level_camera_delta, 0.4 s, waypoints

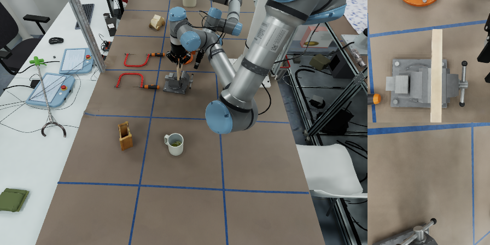R 71 844 986, -33 77 -55, -12 -61 -78, 40. L -29 778 920, 0 99 11, 99 2 -17, 10. Camera 998, 0 82 57, 100 0 0

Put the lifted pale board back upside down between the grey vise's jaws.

R544368600499501500501 L511457464557501501490
